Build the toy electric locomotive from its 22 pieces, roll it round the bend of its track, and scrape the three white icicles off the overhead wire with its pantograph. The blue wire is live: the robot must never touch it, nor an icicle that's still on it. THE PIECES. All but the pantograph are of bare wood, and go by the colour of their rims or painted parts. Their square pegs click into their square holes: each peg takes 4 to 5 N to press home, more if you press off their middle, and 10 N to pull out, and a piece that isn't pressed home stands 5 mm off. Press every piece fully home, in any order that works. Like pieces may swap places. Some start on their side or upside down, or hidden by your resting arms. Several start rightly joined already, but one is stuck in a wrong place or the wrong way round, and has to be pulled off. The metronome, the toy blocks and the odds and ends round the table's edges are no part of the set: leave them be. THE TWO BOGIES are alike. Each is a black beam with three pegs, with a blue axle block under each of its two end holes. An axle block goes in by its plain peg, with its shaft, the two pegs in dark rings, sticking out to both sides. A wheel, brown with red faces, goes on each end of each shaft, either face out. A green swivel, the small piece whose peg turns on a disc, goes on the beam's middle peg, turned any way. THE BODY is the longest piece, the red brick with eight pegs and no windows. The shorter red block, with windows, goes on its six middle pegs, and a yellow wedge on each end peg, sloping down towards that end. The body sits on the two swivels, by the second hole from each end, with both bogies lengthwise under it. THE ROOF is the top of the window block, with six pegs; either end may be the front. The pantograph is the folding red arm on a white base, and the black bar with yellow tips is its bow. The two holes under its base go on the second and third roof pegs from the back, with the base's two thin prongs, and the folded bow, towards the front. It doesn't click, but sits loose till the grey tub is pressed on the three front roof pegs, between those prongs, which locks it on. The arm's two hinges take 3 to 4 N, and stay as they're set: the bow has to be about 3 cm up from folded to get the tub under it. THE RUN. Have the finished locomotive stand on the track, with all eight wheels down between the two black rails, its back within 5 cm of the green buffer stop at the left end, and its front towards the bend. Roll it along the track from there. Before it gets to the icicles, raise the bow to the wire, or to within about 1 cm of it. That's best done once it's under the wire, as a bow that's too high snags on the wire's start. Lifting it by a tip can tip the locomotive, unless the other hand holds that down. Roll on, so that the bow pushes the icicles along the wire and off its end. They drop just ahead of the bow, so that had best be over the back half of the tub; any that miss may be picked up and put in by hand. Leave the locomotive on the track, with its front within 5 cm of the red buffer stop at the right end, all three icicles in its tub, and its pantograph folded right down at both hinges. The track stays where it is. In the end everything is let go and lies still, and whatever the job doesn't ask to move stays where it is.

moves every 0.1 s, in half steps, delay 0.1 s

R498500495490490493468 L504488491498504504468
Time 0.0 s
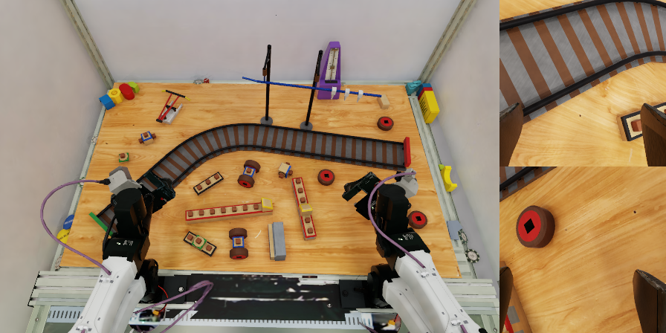C560 R575718359505557582578549461088 L430714362488533594586457526087

R495502491482480487468 L509476482495506506468
R494500486474470480477 L521472475489518517477
R492482489473464478500 L531466473485526526500
R487470491475458479500 L537474474482532536500
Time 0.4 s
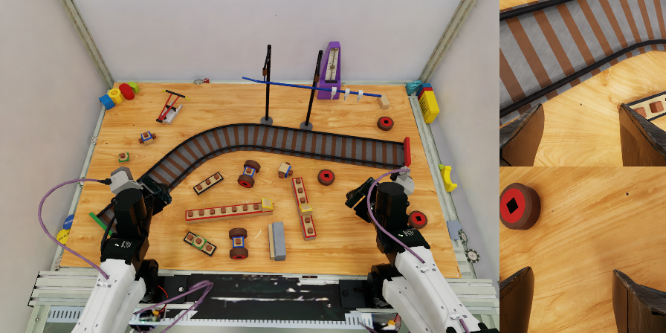C560 R574722356501566575583541462056 L432713359492535593589460523055

R482470487473456482500 L536492471476534540500
R476474486469456485500 L532502471476534544500
R469474485467456486500 L527502473476534544500
R461472488465458489500 L528500476481536544500
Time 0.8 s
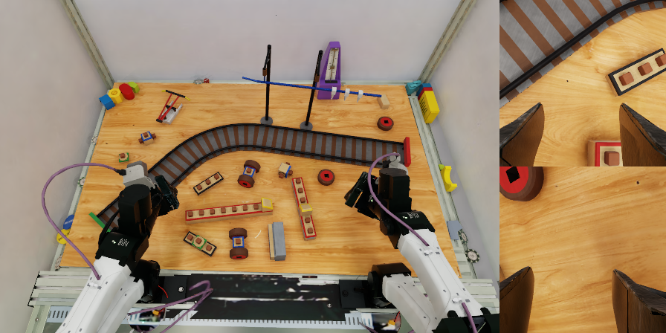C560 R571720355494577563591530472056 L439711355503543590597476508055

R454470489462460490500 L528496478483536543500
R447472490462462490500 L529496481486538542500
R444474491461464490500 L529494481488538543500
R443478490460466487500 L527492482489538541500
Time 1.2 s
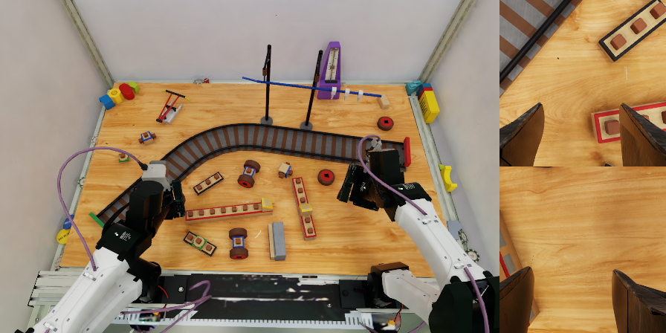C560 R564718355488588545596522484056 L446713351512553584599494489055

R441480489458468486500 L529490483490538542500
R439482488459470484500 L528490485491538540500
R440486486461472481500 L528490485493538541500
R442488482460474478500 L528490485494540539500
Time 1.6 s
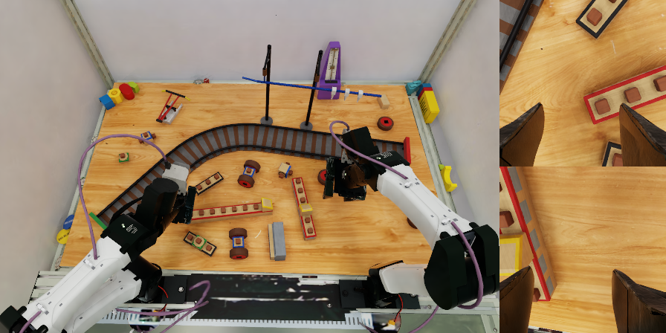C560 R552717356487596524599514497056 L451714347519562576594511468055

R444490479461474474500 L528490485495540538500
R449494477463476471500 L529488485495540538500
R451496473464478469500 L529488485495542538500
R466508474471484472500 L531488486498542537500
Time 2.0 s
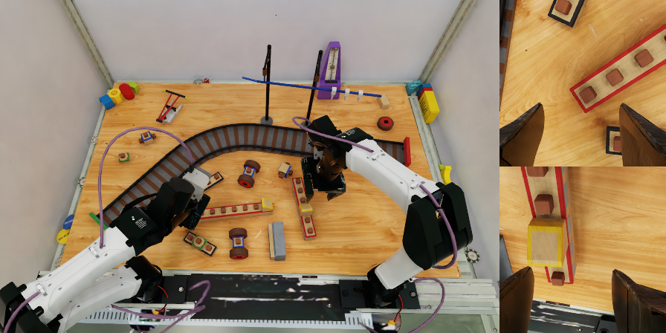C560 R540718354494600503599506511056 L457715343523569568582524448055

R479516479477488475500 L529490485498544537500
R500510482486496482500 L529490485498544535500
R509498491494500486500 L529490485498544535500
R509486500500502491500 L531486486499546533500
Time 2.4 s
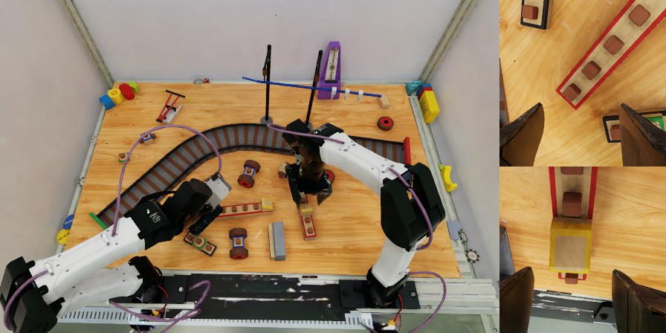C560 R535723351503600492598499519056 L462716340525576559563534430055

R508484502501502494500 L532488485497546534500
R505484503503502495500 L532488485497548534500
R505484503503502495500 L535490484498548532500
R505484503503502495500 L534492481498550532500
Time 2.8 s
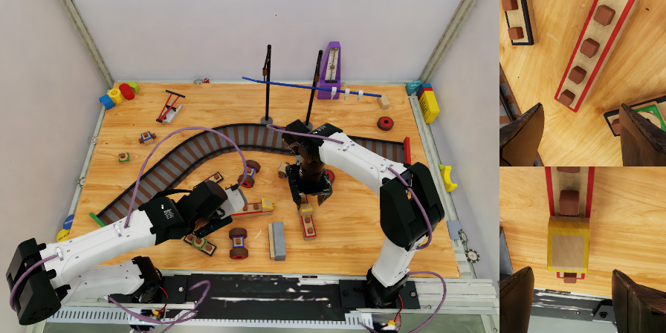C560 R535723351504600491598498519056 L466716337525582552540540418055

R505484503 L535494479496552531500
R505484503 L537494480496552531500
R505484503 L537492480495552529500
R505486503 L537492480495552529500
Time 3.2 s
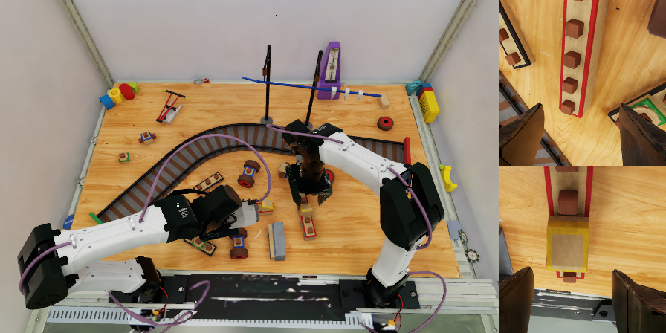C560 R535723351504600491598497518056 L471716334524586544513542410055

R504490500 L535492479495552529500
R504496497 L536494477497554530500
R504498497 L534496477497554530500
R501498498 L534496477497554530500
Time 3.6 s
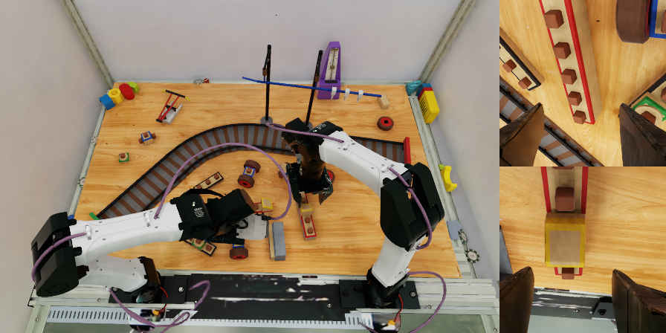C560 R536721351506600492598496518056 L476716332522590537485541410055

L533496478494554530500
L533494478495556529500
L531494477495556529500
L530496475495556529500
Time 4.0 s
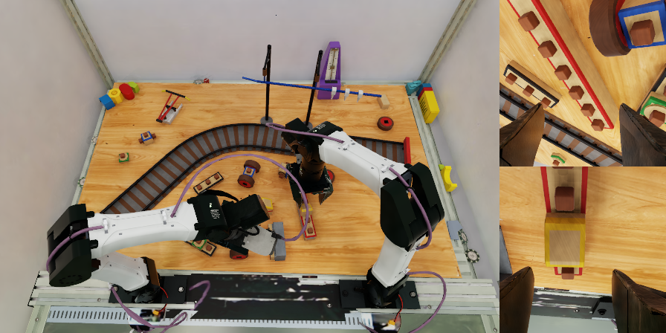C560 R536721351506599492598495518056 L481716330519593531458536416055

L530496475494556530500
L532498476494556530500
L530498475494556530500
L532498476494558530500
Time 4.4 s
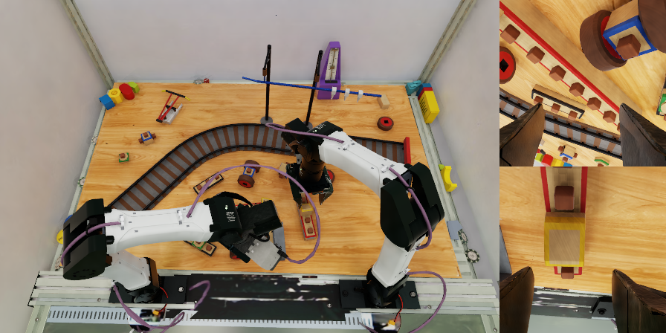C560 R536721351506599492598495518056 L486716328514596525435528429055

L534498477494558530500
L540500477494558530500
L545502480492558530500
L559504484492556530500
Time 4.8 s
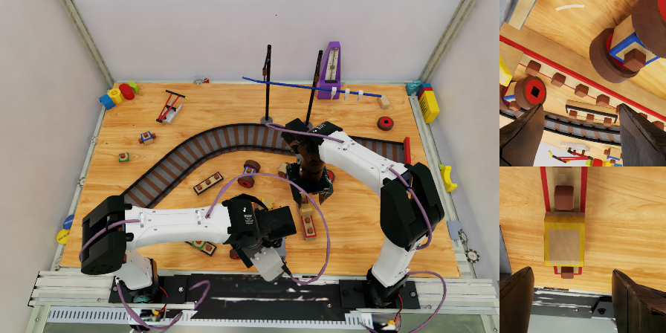C560 R536721351506599492598495518056 L493716326508597521416518449055

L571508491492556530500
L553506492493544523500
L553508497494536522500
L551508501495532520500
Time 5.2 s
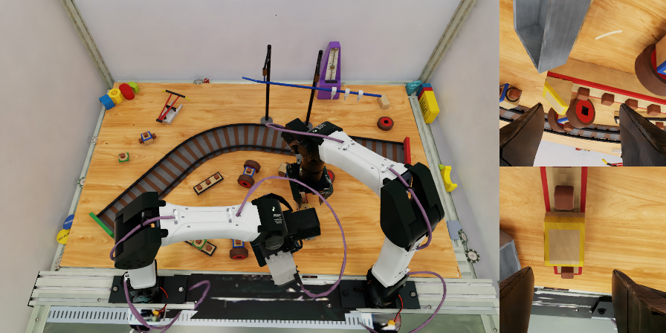C560 R536721351506599492598495518056 L505718327503598518406509468055

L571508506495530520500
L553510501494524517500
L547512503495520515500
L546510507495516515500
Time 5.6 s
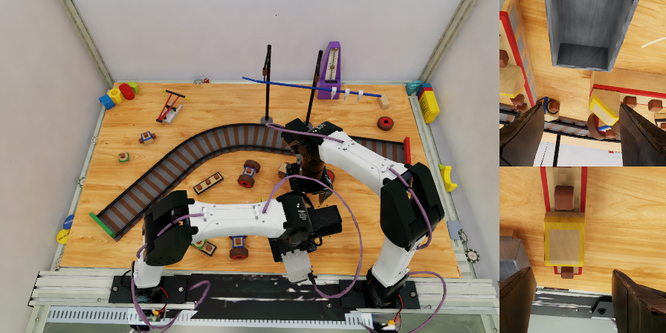C560 R536721351506599492598495518056 L517719329501598518402504479055

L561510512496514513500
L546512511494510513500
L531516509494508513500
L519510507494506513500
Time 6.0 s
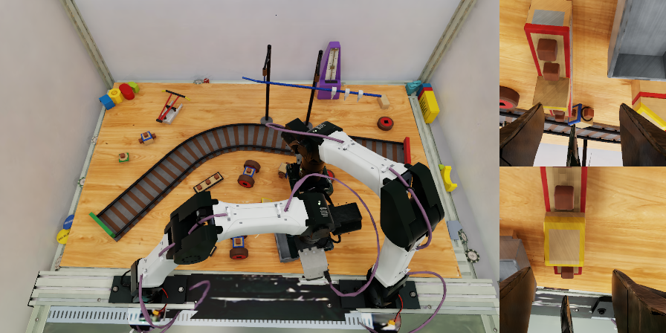C560 R536721351506599492598495518056 L528721332501598518401503485055

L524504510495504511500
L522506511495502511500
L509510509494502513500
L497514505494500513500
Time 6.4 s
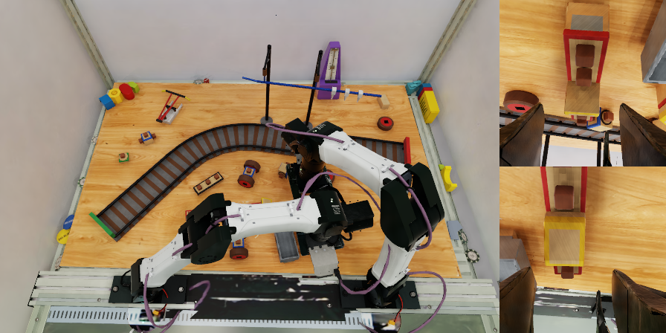C560 R536721351506599492598495518056 L535722334501598517401503487055

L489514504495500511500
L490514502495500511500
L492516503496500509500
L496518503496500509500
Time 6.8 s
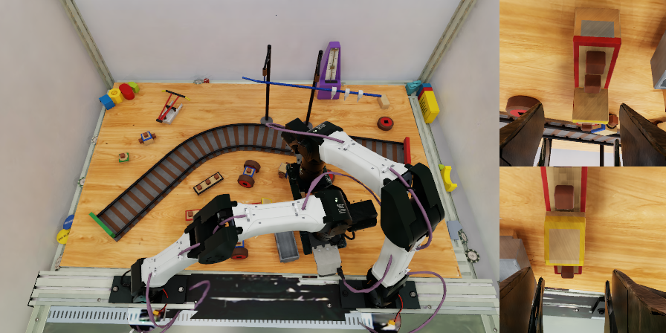C560 R536721351506599492598495518056 L537724334499599517401502487055

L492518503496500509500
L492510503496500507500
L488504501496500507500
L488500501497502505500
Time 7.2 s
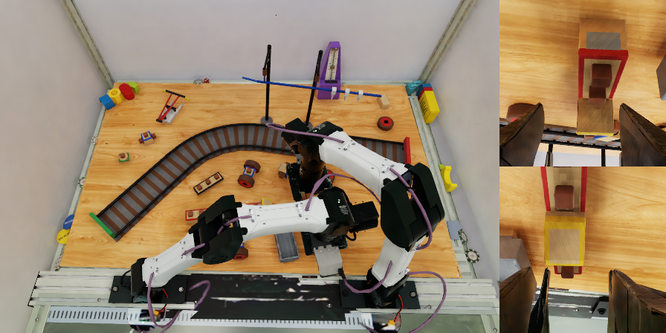C560 R536721351506599492598495518056 L538726335498599517401500487055

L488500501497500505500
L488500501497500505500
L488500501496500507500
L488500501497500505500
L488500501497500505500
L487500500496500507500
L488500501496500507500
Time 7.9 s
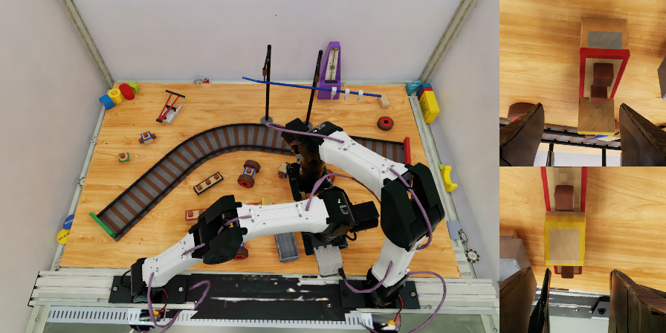C560 R536721351506599492598495518056 L538726335498599517401501487055

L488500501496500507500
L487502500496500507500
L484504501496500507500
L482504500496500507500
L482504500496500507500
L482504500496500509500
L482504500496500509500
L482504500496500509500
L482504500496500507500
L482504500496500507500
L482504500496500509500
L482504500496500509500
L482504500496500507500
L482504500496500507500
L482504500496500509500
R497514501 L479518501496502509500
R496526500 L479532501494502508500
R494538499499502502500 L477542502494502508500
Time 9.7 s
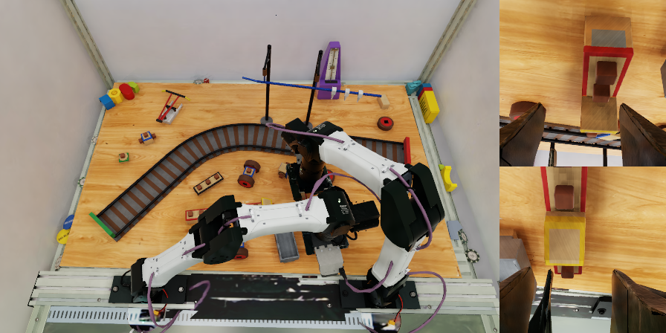C560 R536721351506599492598495518056 L538727335498599517401501487055

R495546497 L479538501495502506500
R496550494 L486528502496502505500
R496542494 L491514500
R495542496 L491510500
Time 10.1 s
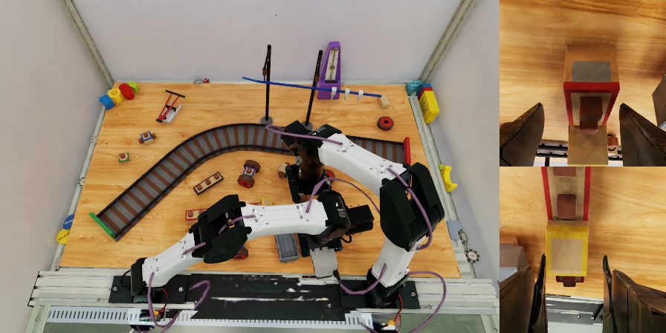C560 R535724351505600493598496517056 L536733335496599516401498488055

R496544494494502499500 L487514500
R499548493493502496500 L482518500494502504500
R500550491493502496500 L482518500494502504500
R499550488492502498500 L484514501494502504500
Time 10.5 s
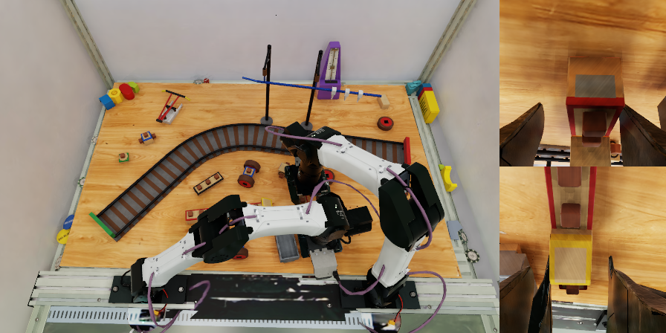C560 R534725352504600495599497517056 L536736335496599516401498488055

R501546489492502498500 L488502501
R501540489493502496500 L489496499
R500536491493502496500 L488494496
R503536490491500496500 L487496498
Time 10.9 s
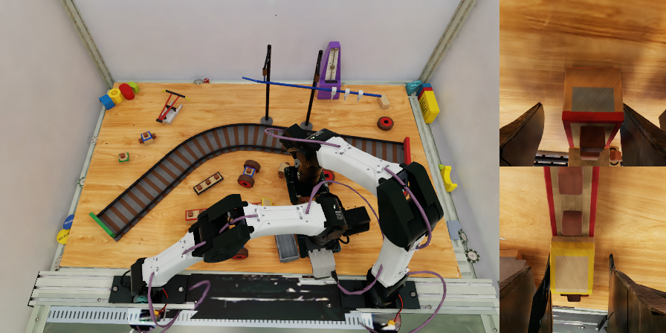C560 R534727352504600495599497516056 L536737335497599515401499489055

R504536488491500496500 L486496497
R505534489491500496500 L486494497
R505532489491500496500 L486494497
R505532489491500496500 L486496497
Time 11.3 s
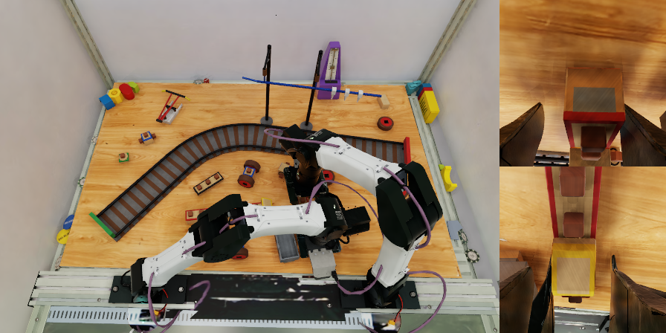C560 R534727352504600495599497516056 L536737335497599515401499489055

R505532489491500496500 L486496497
R505532489491500496500 L486496497
R505532489491500496500 L486496497
R504530491492500498500 L486494497
R502520492 L486496497
R499508497 L486494497
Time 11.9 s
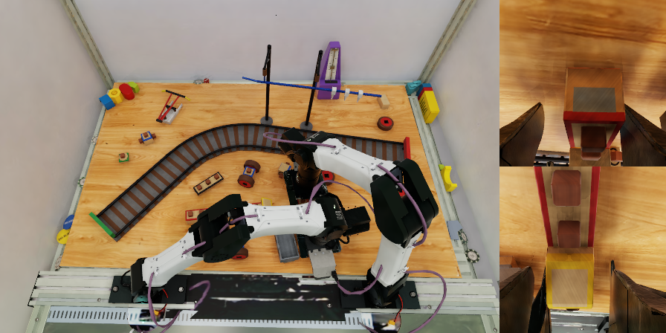C560 R535731351507599491599495516056 L536737335497599515401499489055

L486496497
L486494497
L486496497
L486494497
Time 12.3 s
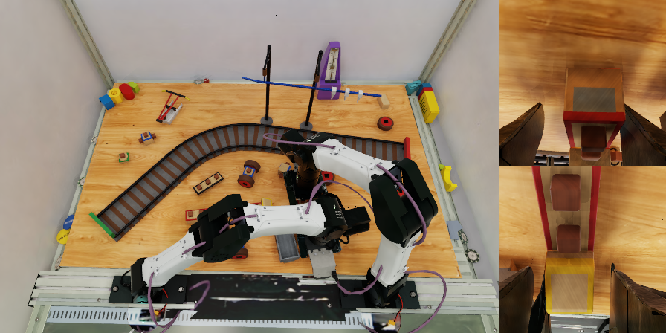C560 R535731351506599491599495516056 L536737335497599515401499489055

L486494497
L486496497
L486494497
L486494497
L486496497
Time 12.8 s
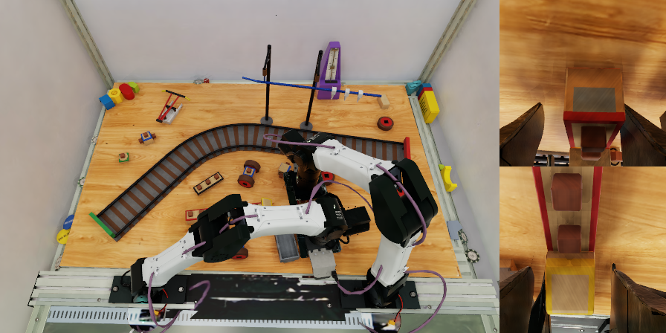C560 R534732351506599491599496516056 L536737335497599515401499489055

L486496497
L486496497
L486494497
L486494497
L486494497
L486494497
L486494497
L485494499
L485494499
L487494500
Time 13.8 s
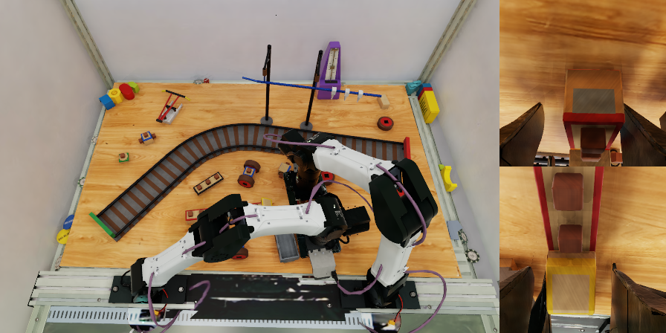C560 R534732351506599491599496516056 L536737335497599514401499489055

L487492498
L488492496
L488492496
L488492496
L488492496
L490492497
L494492499
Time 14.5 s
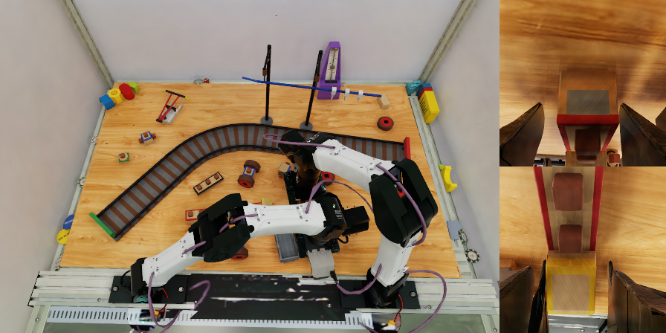C560 R534732351506599491599496516056 L535738335496599514401497489055

L497490501
L499490502
L501490503
L501490503
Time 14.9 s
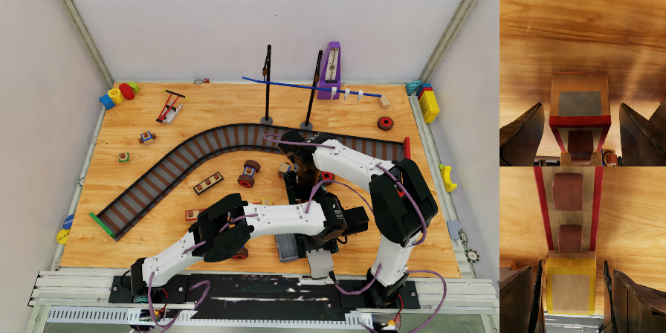C560 R534732351506599491599496516056 L534738335494599513401496489055

L501490503
L502490501
L502490501
L502490501
L502490501
L502490501
L502490501
L502492501
L502492501
L502496501
L499498502
hold
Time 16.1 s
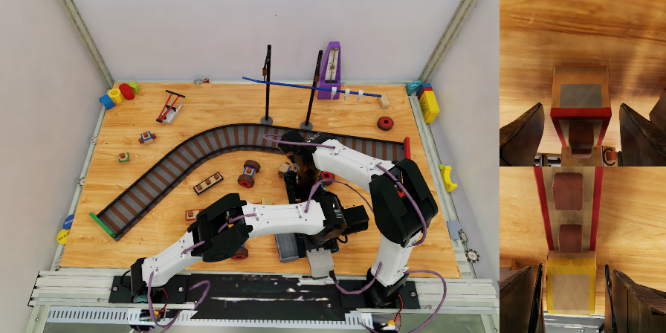C560 R534732351506599491599496516056 L534737335495599513401497489055

R500500500500500500462 L499500502501498498463
R500500500501500498462 L500500500501498498463
R500500500501500498473 L502498501501500498472
R500500500500500500489 L504498502501498498488
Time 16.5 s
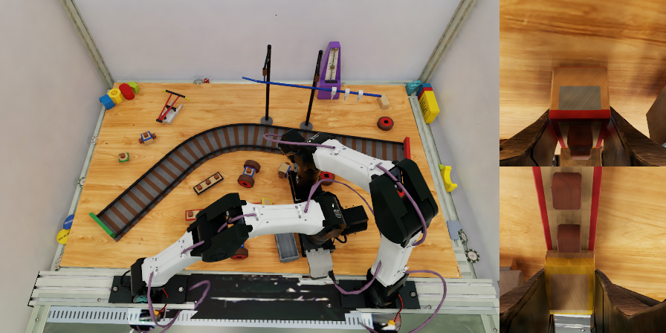C560 R534731351505599491599496516030 L534737335495599513401496489031

R502500501500502500489 L505498503501498498488
R502500501500502500489 L504498502501498498488
L504498502
L504498502
L504498502
L505498503
L504498502
L505498503
L505498503
L504498502
L504498502
L505498503
L504498502
L504498502
L504498502
L504498502
L504498502
L505498503
L504498502
L504498502
L504498502
L504498502
L504498502
L504498502
L504498502
L504498502
L504498502
R497494501 L499510497497500501490
R497488501502500501490 L493522492496500505490
R495482502503500504490 L489534486492500507490
R495476506505500504490 L483546480488500510490
R495476506505500504490 L483546480488500510490
R492472507506500505490 L478554476487500514490
R491468509507500508490 L475562474484500514490
R491464509507500508490 L472568471483500516490
R491464509507500508490 L472568471482500518490
R489462508507500508490 L471574468480500517490
R489460508507500508490 L468578464478500518490
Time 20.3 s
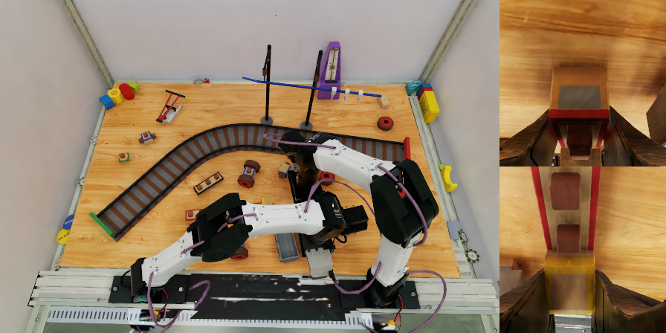C560 R534731351505600492599496516031 L534737335495599514401496489032

R488458510507500508490 L465584463477500520490
R488456510507500508490 L464590460476500522490
R488454510509500509490 L462592459473500523490
R488456510509500509490 L462592459473500523490
R488456510509500509490 L462592459473500523490
R488456510507500508490 L462592459473500523490
R488456510507500508490 L462594459474500521490
R488456510507500508490 L462594459473500523490
R488456510507500508490 L462594459473500523490
R488456510507500508490 L462594459474500521490
R490458511507500508490 L462594459474500521490
R488462510507500508490 L463596457473500523490
R490470506505500507490 L463600453472500522490
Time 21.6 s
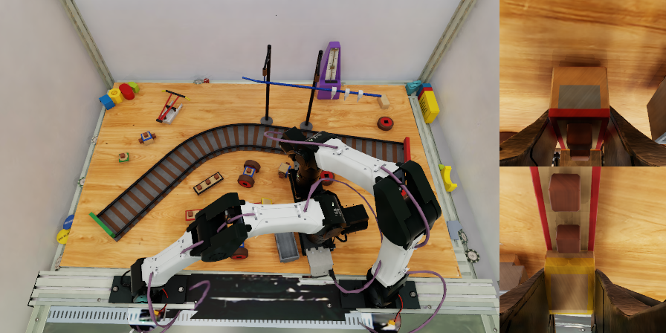C560 R534729351505600494599497516031 L534735336495599515401497489032

R489478504503500508490 L462608450471500523490
R489480504501500507490 L462610450471500523490
R489482504501500507490 L462610450471500523490
R487478505501500507490 L462610450471500523490
R487476505503500508490 L462610450471500523490
R485474504503500508490 L462610450471500523490
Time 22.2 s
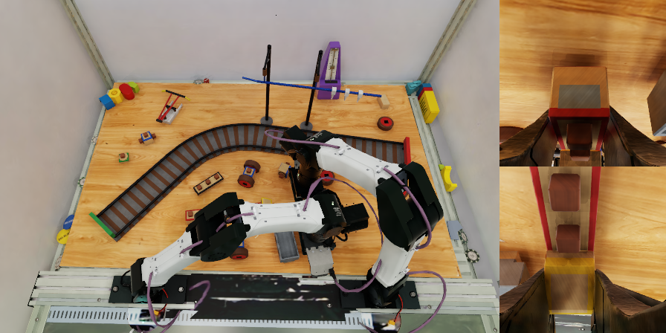C560 R534728352504600495599497516031 L534734336495599516401497488032

R485472504505500509490 L462612450469500523490
R484468505504500511490 L462612450469500523490
R485466508504500511490 L463612448469500523490
R483466507504500511490 L461614447468500524490
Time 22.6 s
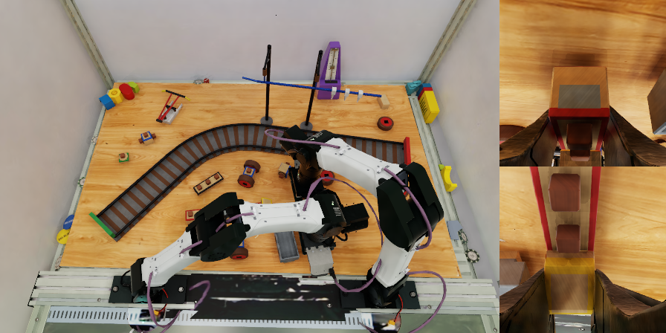C560 R534727352504600495599497516031 L534734337495599516401497488032

R481464506505500512490 L461616447468500524490
R479464516509502513490 L462616446468500524490
R476464526513502515490 L462618446468500524490
R471466517508502515490 L462620446466500523490
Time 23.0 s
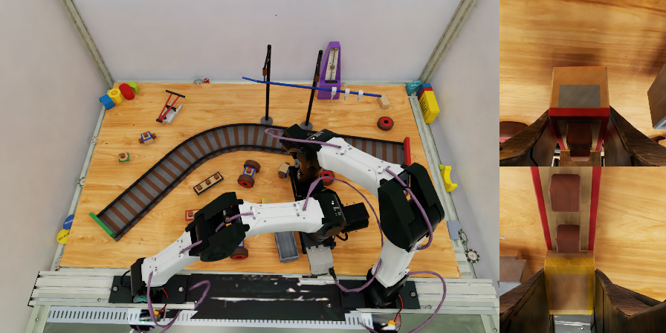C560 R534726352504600496599497516031 L534733337495598517401497488032

R466468506505500518490 L463620444466500523490
R477472493498500513490 L461620443466500523490
R491478482494500508490 L461622443465500525490
R495478493497502505490 L461622443465500525490
R499476502502502505490 L461622443465500525490
R493474510505502507490 L462622441466500523490
R484472514506502510490 L464622442466500523490
R478472518509502513490 L461622443466500523490
R476470522511502514490 L461624443465500525490
R477472515507502512490 L459624442465500525490
R479474510505500512490 L459622442465500525490
R480474504504500511490 L462622441465500525490
R481476502502500510490 L462624441465500525490
R483476503501500512490 L462622441464500523490
R483476503501502512490 L461624443464500523490
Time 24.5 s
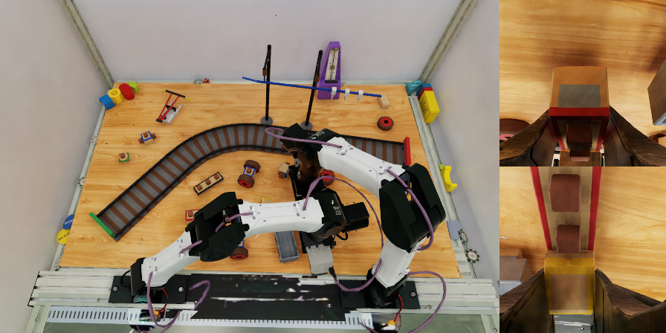C560 R534726352504600497599497517031 L534733337495598518401497488032

R483476503502502510490 L461624443466500523490
R481476502502500510490 L459624442465500525490
R483476503501500512490 L459624442465500525490
R483476503502502510490 L459624442465500525490
R483476503502502510490 L459624442465500525490
R481476502502500510490 L459624442465500525490
R483476503502502510490 L459624442465500525490
R482474505503502513490 L459624442465500525490
R482474505503502513490 L459624442465500525490
R481470506503502513490 L459624442465500525490
R479470506503500513490 L462624441465500525490
R480470504503500513490 L462624441463500524490
R479468506505500513490 L462624441463500524490
R479468506505502513490 L462624441463500524490
R479468506505502513490 L462624441463500524490
R479470506503500513490 L462626441463500524490
R479470506503502513490 L462626441465500525490
R479470506503502513490 L461626443465500525490
R479470506503500513490 L462626441463500524490
R479470506503500513490 L462626441463500524490
R479470506503500513490 L462626441463500524490
R479470506503502513490 L462626441463500524490
R479470506503502513490 L462626441463500524490
R479472506503502513490 L462628441463500524490
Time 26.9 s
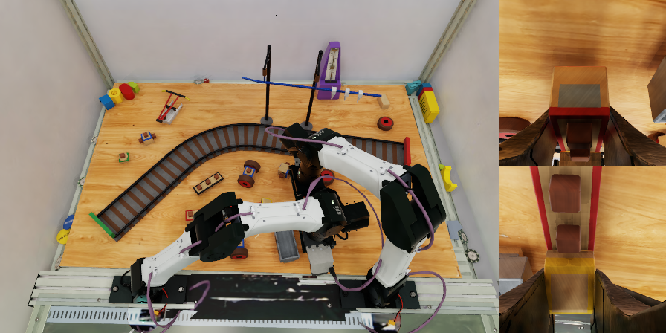C560 R534725352504600497599497517031 L534732337495598518401497488032

R479476506503500513490 L460630440463500524490
R479476506503500513490 L460630440463500524490
R500500500500500500490 L500500500500500500490
R500500500 L500500500
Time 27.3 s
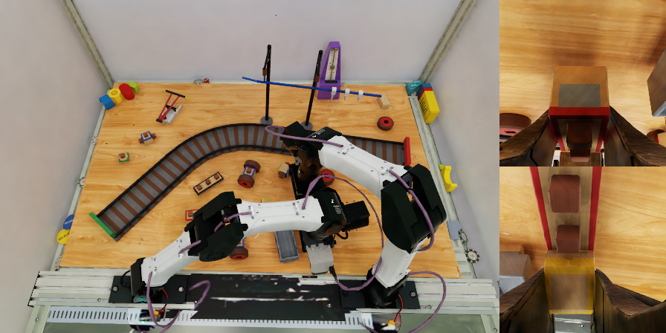C560 R534724353503600497599497517031 L534731338496598519401498488031

L499504497
R502514496 L501518494
R503528495495500497490 L503528490494500499490
R503532495493500496490 L503532490493500501490
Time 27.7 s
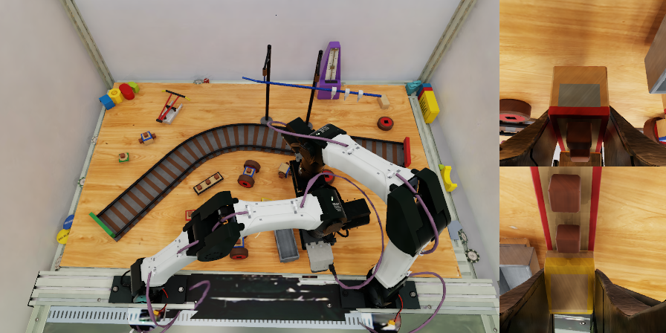C560 R534720353501600500599499517031 L533727339495598521401498488032

R503532495493500496490 L503532490493500501490
R503532495493500496490 L503534490493500501490
R501532494493500496490 L503532490493500501490
R501532494493500496490 L503532490493500501490
R501530494493500496490 L503534490493500501490
R503530495493500496490 L503534490493500501490
R503530495493500496490 L503532490493500501525
R503530495493500496490 L503532490493500501525
R501532494493500496490 L504532491493500501521
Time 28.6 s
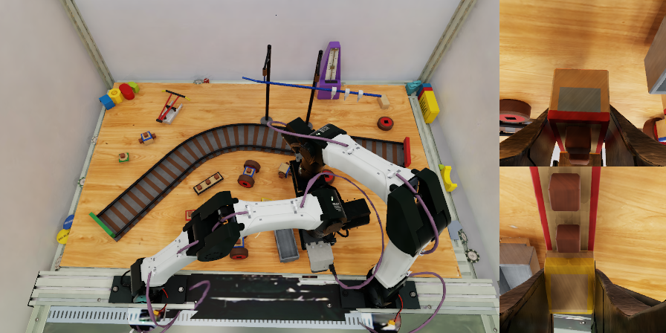C560 R533719353500600499599500517031 L533728338496598520401498488044

R507536499495500491490 L499532493
R510536503496500489490 L496530494496502505500
R510536503496498489490 L495530496497502505500
R512536504496498489490 L495530496497502505500
